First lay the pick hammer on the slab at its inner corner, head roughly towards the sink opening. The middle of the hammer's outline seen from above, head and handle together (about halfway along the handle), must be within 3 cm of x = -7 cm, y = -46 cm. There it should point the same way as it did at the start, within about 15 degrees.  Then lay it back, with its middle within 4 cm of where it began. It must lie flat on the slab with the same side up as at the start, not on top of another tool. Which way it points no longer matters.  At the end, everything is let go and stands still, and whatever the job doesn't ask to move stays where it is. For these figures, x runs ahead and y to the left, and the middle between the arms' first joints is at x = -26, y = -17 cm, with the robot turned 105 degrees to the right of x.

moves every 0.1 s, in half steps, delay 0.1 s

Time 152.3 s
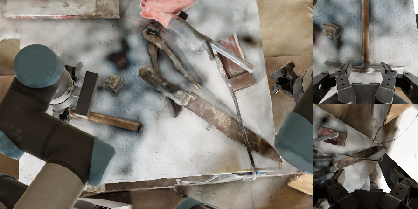C577 R563700294498600499558501419085 L447744306500600500477500403055

hold
hold
hold
hold
hold
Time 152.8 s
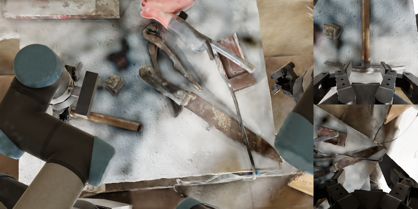C577 R563700294498600499558501419085 L447743306500600500477500403055

hold
hold
hold
hold
hold
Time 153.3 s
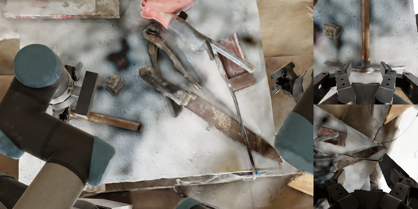C577 R563700294498600499558501419085 L447743306500600500477500403055

done
